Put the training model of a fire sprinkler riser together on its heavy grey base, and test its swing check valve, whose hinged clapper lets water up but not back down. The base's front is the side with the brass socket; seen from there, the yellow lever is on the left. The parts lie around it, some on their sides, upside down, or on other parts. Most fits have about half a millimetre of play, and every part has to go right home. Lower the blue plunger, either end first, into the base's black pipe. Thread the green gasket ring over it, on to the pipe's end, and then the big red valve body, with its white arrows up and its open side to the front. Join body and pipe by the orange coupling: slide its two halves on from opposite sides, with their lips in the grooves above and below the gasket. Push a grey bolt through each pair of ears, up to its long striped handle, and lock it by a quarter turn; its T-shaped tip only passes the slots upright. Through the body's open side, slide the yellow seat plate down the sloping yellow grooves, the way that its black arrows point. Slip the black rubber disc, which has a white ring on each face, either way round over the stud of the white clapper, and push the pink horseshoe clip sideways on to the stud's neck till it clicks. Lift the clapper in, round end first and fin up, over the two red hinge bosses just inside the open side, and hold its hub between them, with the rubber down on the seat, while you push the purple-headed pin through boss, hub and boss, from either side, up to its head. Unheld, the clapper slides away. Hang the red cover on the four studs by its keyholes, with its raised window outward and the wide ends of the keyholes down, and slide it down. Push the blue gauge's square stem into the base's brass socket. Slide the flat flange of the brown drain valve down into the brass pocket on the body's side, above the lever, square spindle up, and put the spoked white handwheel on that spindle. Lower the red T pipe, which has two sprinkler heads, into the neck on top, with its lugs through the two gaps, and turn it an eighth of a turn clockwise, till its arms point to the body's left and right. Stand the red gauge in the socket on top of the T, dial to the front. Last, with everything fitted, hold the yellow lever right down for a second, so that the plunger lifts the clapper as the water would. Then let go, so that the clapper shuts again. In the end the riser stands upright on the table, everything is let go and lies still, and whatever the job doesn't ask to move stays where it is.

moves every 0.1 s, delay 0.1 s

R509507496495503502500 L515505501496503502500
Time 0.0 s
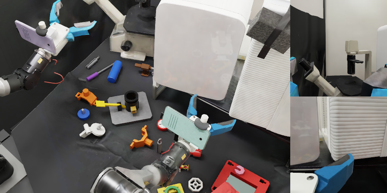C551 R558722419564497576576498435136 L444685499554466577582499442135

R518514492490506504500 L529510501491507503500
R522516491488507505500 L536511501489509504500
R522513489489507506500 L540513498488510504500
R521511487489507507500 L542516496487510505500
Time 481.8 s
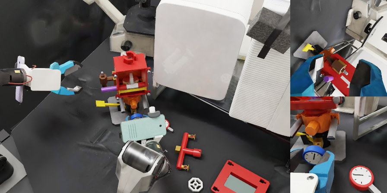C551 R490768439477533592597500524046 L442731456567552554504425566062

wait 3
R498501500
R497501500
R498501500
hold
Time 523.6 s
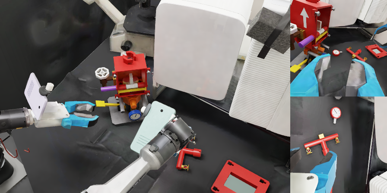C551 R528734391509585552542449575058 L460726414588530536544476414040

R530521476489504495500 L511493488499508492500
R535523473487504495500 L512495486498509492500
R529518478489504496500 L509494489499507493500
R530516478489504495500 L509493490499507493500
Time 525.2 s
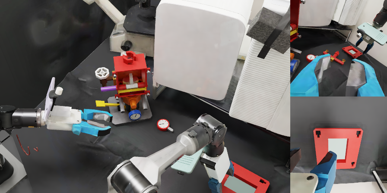C551 R563757365526597501548486586058 L473730406599515508512465407040

R530518487490506496500 L509497508499505496500
R531520487489506496500 L509498510499505496500
R527517489490505496500 L508497507500504497500
R518509492494503496500 L507494509501504496500
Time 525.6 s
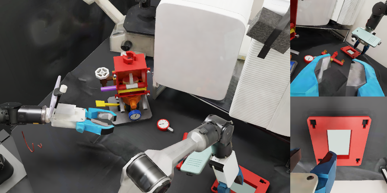C551 R573765361528595487553496585058 L476733409599513502507462408040

R510502495497502497500 L507492513501503496500
R506498497 L507491514501503496500
R504498498 L506491512501503497500
R504499498 L505491510501503497500
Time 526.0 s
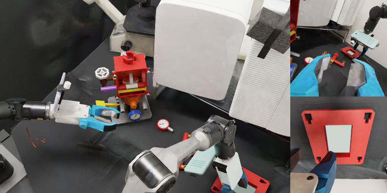C551 R574766360529595484554497584058 L478733412599511500504462408040

R504499498 L504492509501502497500
R503499498 L504493509500502497500
L504493509500502497500
L503492509501502497500
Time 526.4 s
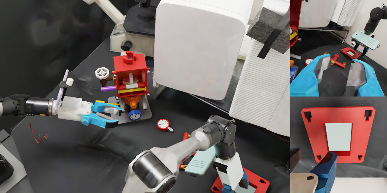C551 R575766360529594484555497584058 L479733415599510498502462408040

L502492505
L501492503
L501492501
L500492502
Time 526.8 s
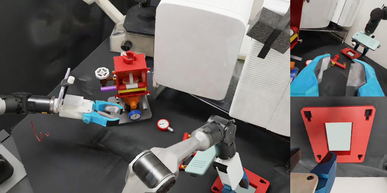C551 R575765360530594483555497584058 L480733416599510497501462408040

L500492502
L501492502
L501493501
L500496501
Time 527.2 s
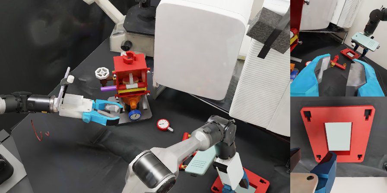C551 R575765360530594484555497584058 L480732417600509496500462407040

hold
hold
hold
hold
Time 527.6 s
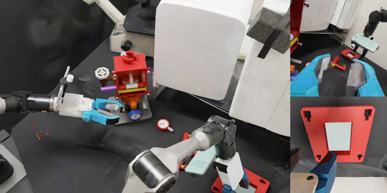C551 R575765360530594484555497584058 L480731417600508496500462407040

R502508499
R505514499
R504515499
R504515497
R505513496
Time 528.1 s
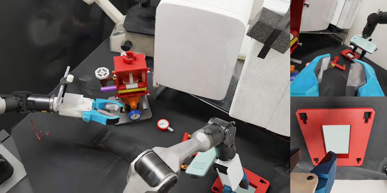C551 R576769360530594484554497584058 L480731417600508496499463407040

R505511496
R504510496
R503509496
R503509496
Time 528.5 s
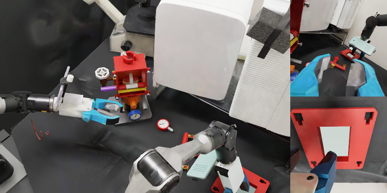C551 R577773360530594484554497584058 L480731417600508496499463407040

R503510495
R503507496
R502504496
R501502496
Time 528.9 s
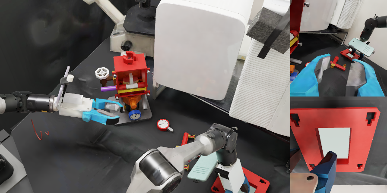C551 R578775360530594484554497584058 L480731417600508496499463407040

R500501497
R500501497
R500501497
R500500497
R500500498
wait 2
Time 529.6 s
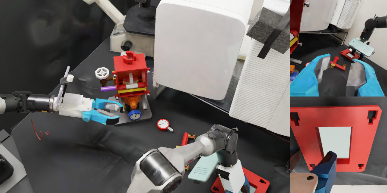C551 R578775359530594484554497584058 L480731417600508496499463407040

hold
R499500499500500499460
R500500499500500499460
R500500500500500499460
R501499502500500500463
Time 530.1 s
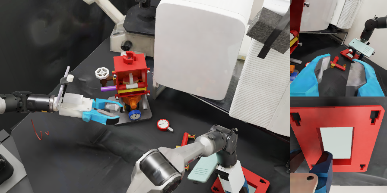C551 R578776359530594483555498584038 L480731417600508496499463407040

R501499502500500500463
R501499501500500499462
R496485503
R491471505
R477463507506503501490
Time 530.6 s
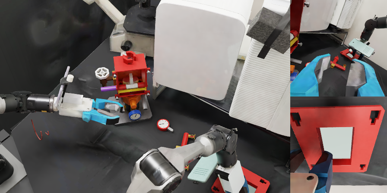C551 R578775358530594483555498583038 L480731417600508496499463407040

R464457509512506503490
R457464514517509505490
R454474517519511507490
R462485515515509506490
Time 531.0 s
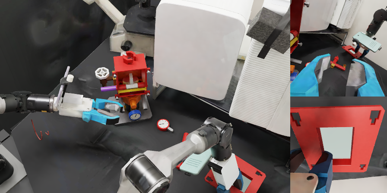C551 R567763362527596494562488578038 L480731417600508496499463407040

R462487517515509507490
R461486520516510508490
R467487518514508507490
R465487520514509507490
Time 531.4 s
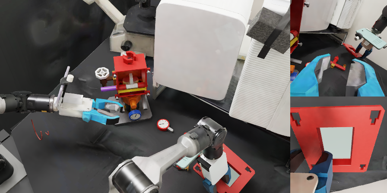C551 R556760367520598506571481568038 L480731417600508496499463407040

R462488522515510509490
R467489520513509508490
R465488523514509509490
R461487525515510510490
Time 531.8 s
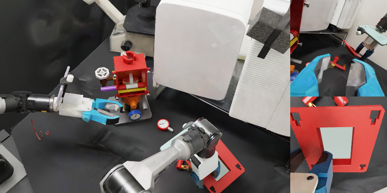C551 R548758372515598516579479557038 L480731417600508496499463407040

R466488522513509509490
R464487525513509511490
R463487528513509512490
R466488525512508511490
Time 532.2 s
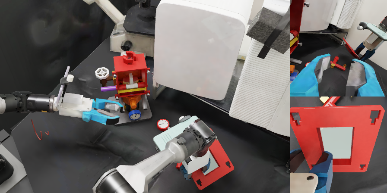C551 R539756377508597525587481546038 L480731417600508496499463407040

R463487526512508512490
R460486527513509512490
R464487526513508510490
R464486529515509510490
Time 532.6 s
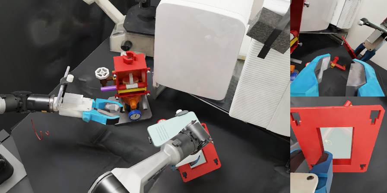C551 R528755383500594534593487535038 L480731417600508496499463407040

R465485533517511509490
R471485531515510507490
R469484532516510507490
R467483534517511508490
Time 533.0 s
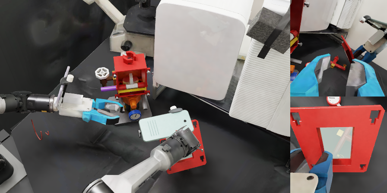C551 R518754390496589545597492523038 L480731417600508496499463407040

R471483531516510507490
R470483532517511508490
R468482534518512508490
R471482532516511507490
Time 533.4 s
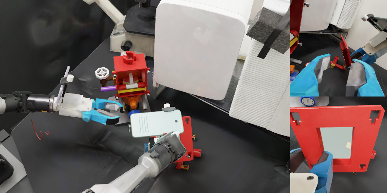C551 R507752399496581558599498510038 L480731417600508496499463407040

R472481532515510507490
R475481531515510507490
R478481529514509506490
R482482526513509506490
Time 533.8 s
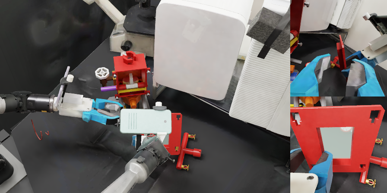C551 R499751405497575566600502502038 L480731417600508496499463407040

R489482520510507504490
R490483515508505503490
R490483512507503502490
R490485510506502501490
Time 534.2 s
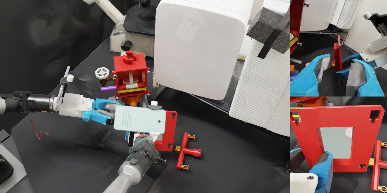C551 R493750410498570571600507496038 L480731417600508496499463407040

R492486509505502500490
R494486509505502499490
R494485509505502499490
R494485508505502500490
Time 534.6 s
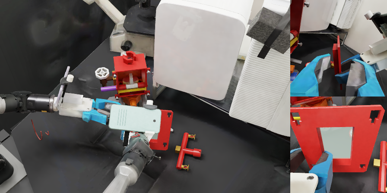C551 R490750411498570571600507495038 L480731417600508496499463407040

R496485508505502500490
R499486508505501500490
R501486508505501499490
R502486508505501499490
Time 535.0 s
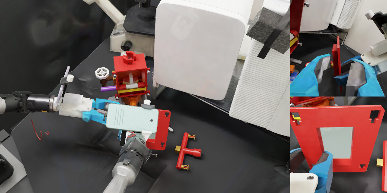C551 R489750411499570571600508494038 L480731417600508496499463407040

R502486508505501499490
R502486507505501500490
R502488506504501500490
R501491505503501500490
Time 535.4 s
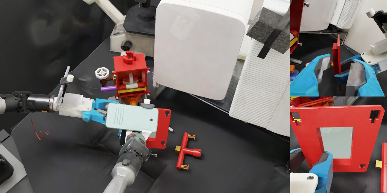C551 R489748412499569573600507494038 L480731417600508496499463407040

R500494504
R500495503
R500496502
R500498501
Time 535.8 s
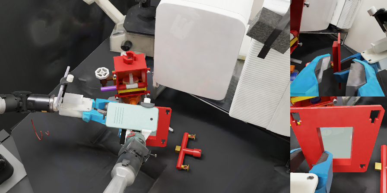C551 R489747412500568574600507494038 L480731417600508496499463407040

hold
hold
hold
L509500500499500499500
L518501499
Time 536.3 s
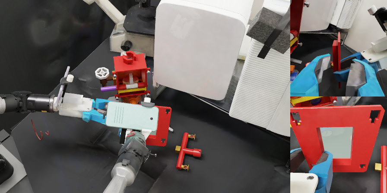C551 R489747413500567574600507494038 L480731417600508496500462407040

L516500500
L515500501
L515501502
L511501502
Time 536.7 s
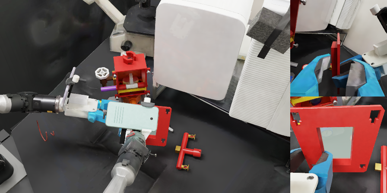C551 R489747413500567574600507494038 L486731416600507495498461408040

L511501502
L511501502
L511501502
L508501502
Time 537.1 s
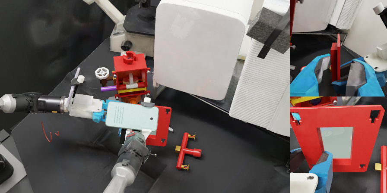C551 R489747413500567574600507494038 L489732416600507495498461408040

L507501501
L508501501
L509501501
L509501501
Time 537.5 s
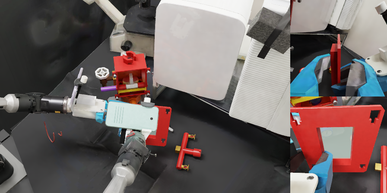C551 R489747413500567574600507494038 L491732416600507495499461408040

L506501501
L504501501
L502500501500500500460
L501500501500500500460
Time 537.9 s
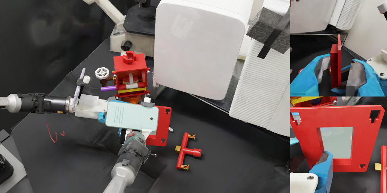C551 R489747413500567574600507494038 L493732416600507496499461408032

L501500501500500500476
hold
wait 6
R500500500500499500518
R500500500500499500518
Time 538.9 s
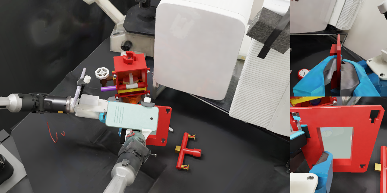C551 R489747413500567574600507494039 L493732416600507495498461408004

R499500500500499500515
R498503498 L500495498
R498504498 L500490496
R499504498 L500491496
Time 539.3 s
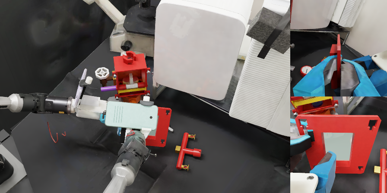C551 R489745413500566575600506495055 L493735417599510496500461408004

R499504498 L499491497
R499494486 L499491497
R500485475 L500493497
R499487476 L500495498
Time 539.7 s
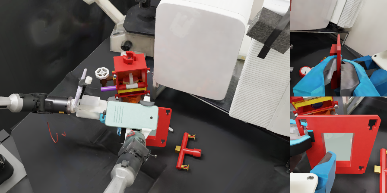C551 R489744412500565576600507494055 L493734417600509496499461408004

R508484478498501499500 L491498501499500499496
R517478481498502497500 L482500504497499499496
R524472480498502496500 L476503505495499500496
R518480484498501497500 L481505504495500501496
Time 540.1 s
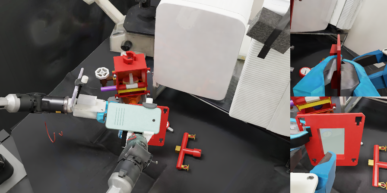C551 R493735405503566576600506492055 L489732417600507496499459409004

R515480482498500496500 L478506504490500501496
R514477480498500496500 L473507504485500501496
R512477481499501497500 L475507504485499501496
R509475481500501497500 L485506502471499501496
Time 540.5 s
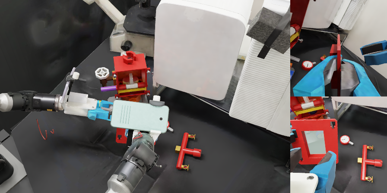C551 R498728400506566575599503490055 L482733419600507496500450413004

R506473481 L494504500457498501496
R502471484501500498508 L498503499441497502496
R497470487502499499508 L500504501433497502496
R493473493503498501511 L501505503429496502496
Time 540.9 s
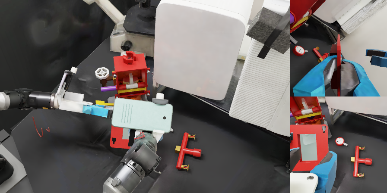C551 R501718395509564576599500488061 L479733418600507495503416445004

R490476496504498502508 L501506504427496503496
R487480501504497502512 L501506504427496503496
R486481505504497503509 L501505504426496503496
R486485508505497504512 L501505504426496502496
